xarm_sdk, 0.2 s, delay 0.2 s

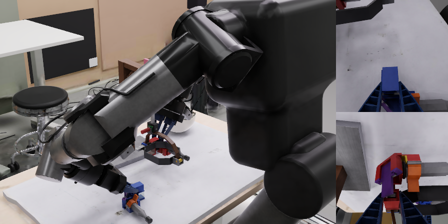R 419 -46 93, 0 53 -85, -100 -1 -1, 22. L 306 161 49, -13 -78 -61, -98 18 -2, 22. Camera -554 884 768, 65 -65 -40, -71 -70 0
right.set_servo_cartesian([418.9, -46.3, 93.1, -179.4, 31.9, -88.9])
right.set_gripper_position(185)
left.set_servo_cartesian([306.5, 161.3, 48.9, -178.3, -52.3, -101.4])
left.set_gripper_position(186)

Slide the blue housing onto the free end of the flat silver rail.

right.set_servo_cartesian([418.7, -46.5, 93.1, -179.4, 31.8, -88.9])
right.set_gripper_position(0)
left.set_servo_cartesian([308.5, 170.9, 71.8, -178.2, -52.2, -101.4])
left.set_gripper_position(0)
